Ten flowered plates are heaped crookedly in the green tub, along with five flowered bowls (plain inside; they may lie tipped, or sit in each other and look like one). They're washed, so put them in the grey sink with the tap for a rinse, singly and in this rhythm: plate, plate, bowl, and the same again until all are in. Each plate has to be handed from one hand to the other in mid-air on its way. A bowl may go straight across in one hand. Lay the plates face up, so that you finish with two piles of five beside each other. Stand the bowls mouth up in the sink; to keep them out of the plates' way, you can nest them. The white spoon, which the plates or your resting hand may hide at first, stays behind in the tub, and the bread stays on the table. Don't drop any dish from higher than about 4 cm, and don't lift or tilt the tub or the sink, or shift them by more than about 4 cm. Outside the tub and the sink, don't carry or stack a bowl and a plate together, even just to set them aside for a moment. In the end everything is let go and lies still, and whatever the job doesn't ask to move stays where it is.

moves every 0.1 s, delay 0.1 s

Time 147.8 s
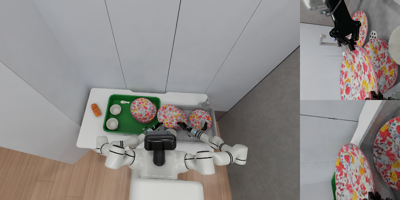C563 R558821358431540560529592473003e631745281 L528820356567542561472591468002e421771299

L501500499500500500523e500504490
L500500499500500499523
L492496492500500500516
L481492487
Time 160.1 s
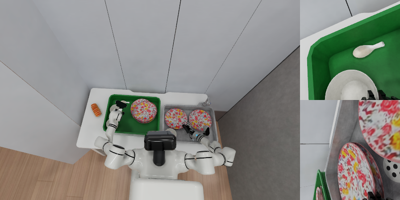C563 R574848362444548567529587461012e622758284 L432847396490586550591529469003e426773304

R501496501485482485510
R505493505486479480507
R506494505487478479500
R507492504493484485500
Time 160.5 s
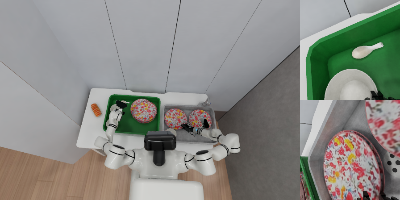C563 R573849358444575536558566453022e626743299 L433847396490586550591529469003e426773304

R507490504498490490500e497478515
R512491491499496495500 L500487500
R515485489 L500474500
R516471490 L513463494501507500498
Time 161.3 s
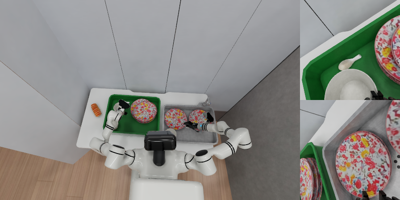C563 R580824357442570542558572461026e632725292 L449828387506586551576529442003e419769301

R540486480512517514500 L550473468500528500498e492495497
R536492482510517514500 L550475468500528499498
R531492485509515514500 L551477468501529500498
R516503496506510509500 L551482468501529500498
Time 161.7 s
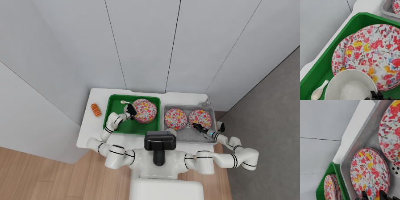C563 R592817352440551562537586465026e635732272 L467819375524586545550529418003e416766301

R503515504502506504500 L552485468500529500498
R497509506501502502500 L551490469500529500498
R501504503 L553493469501530500498
R503502501 L553499468500529499498
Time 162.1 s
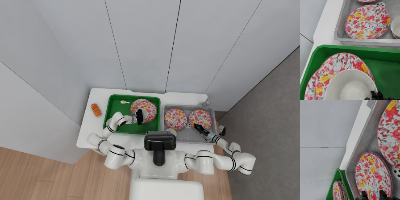C563 R593820353441544568528590467026e634739268 L491814360541586529506529405003e418763309

R503502500 L554502468500529499498
R502502500 L554507468500529499498
R503502500 L556510467500529499498e535506521
R502502500 L555512467500528499498e540506521
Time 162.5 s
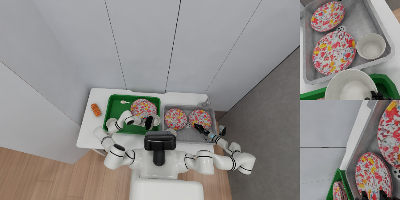C563 R594820353441544568529590467026e634740268 L513818347550586509465529411003e428764318

L556513466499529499498
L553512468499528499498
L550511469500526499498
L534514479500516500498
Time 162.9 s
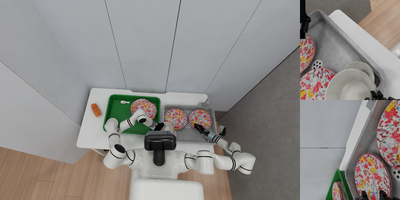C563 R594820353442544568529590466026e634740268 L533824334549586488433530432003e442764325

L520517488499508500498
L508511495500504500498
L503502498
L502499500
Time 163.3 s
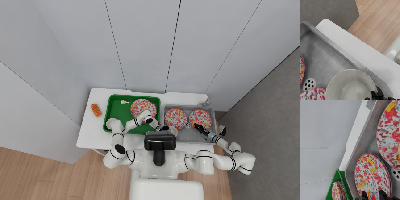C563 R594820353442544568529590466026e634740268 L538828331548586484428529437003e449765326

L502499500
L502499500
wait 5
L501507499499495500498
L501515499498491500498
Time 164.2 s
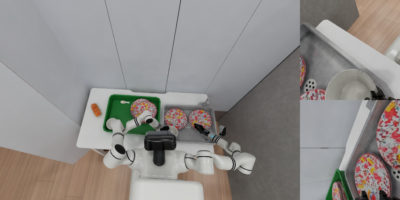C563 R594820353442544568529590466027e634740268 L539829332549586486430529435003e449766325

L501522497497490500498
L501524497497489500498
L500522497497492500498e495505494
L500519498498496500498e496500499
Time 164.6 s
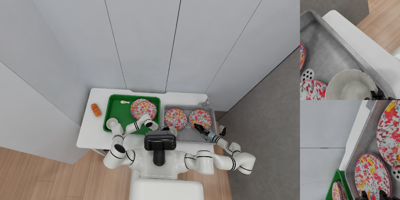C563 R594820353442544568529590466027e634740268 L539838330551585489439527425003e449770321

L499515501
L499513501
L499507499500500500516
L499502499500500500516
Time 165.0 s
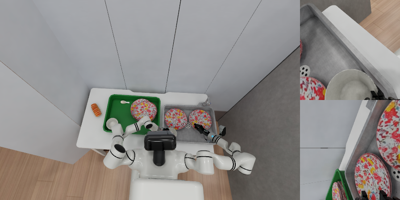C563 R594820353442544568529590466027e634740268 L539842331551585490440527424005e448770321

L498499499500500500512e495493507
L497499500e495492509
L491489503
L486479503
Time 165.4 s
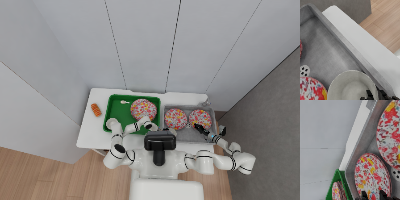C563 R594820353442544568529590466027e634740268 L538840331551585490440527424017e445768322

L480471508504496500500
L476467513507492500500
L464481519513487500500
L455495525519482500500
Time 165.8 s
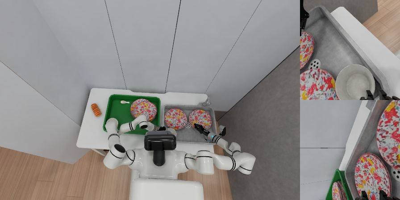C563 R594820353442544568529590466027e634740268 L531829335553585501448533421017e437766321

L450502523519480501500
L452501522518479500500
L452501522518479499500
L452501520517478499500
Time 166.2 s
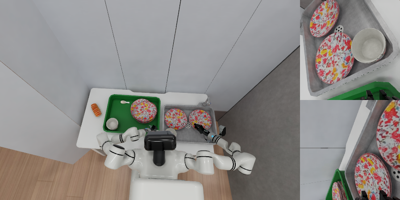C563 R594820353442544568529590466027e634740268 L510828347545577544474559424017e424772298

L452502520517478499500
L453502519517478499500
L455505518516479500500e518503421
L458506517514481500500e530501430
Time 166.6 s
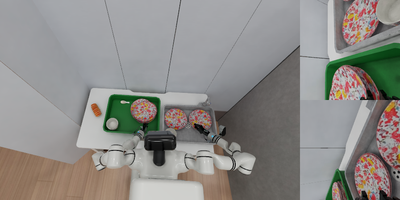C563 R594820353442544568529590466027e634740268 L491827358527560575496579439017e424775271

L475513515508488500500
L490519513503494500500
L499511508
L499504502
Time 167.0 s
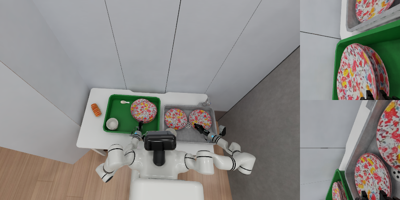C563 R594820353442544568529590466027e634740268 L485832363519554582503583445017e432777258

hold
hold
hold
R490496499500499500500 L500505504
R480492498500497500500 L501509508
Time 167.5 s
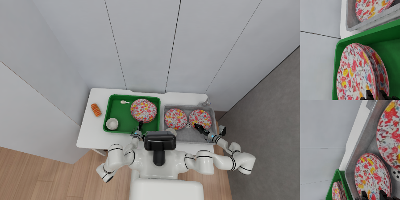C563 R593820352442545568529589466027e634739268 L485832363518554582503583445017e433778259

R464484496500494500500 L504509511
R456480495500493500500 L505508513
R451480495500492500500 L505507512
R453484496500492500500 L504506511e498504518
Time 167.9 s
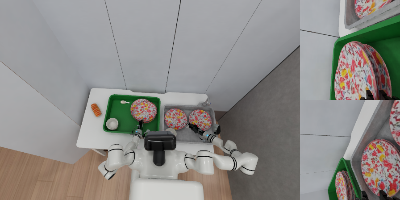C563 R576814351436545562532589468027e635735268 L486836368518554582503583445017e434779263

R466495502501495500500 L503504508500500500495e496502516
R479507506 L502503506500501501495
R490507504 L501502503500501500484
R495501501 L499501501500500500487
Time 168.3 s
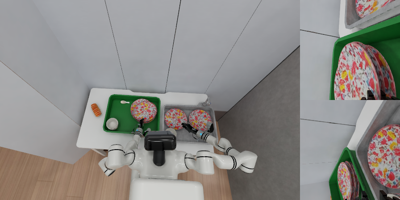C563 R567814351433544560533590470027e635736270 L487837370518554582503583445009e434780268

L499500500500500501495
Le494499507
L499490498e490497508
L500480497
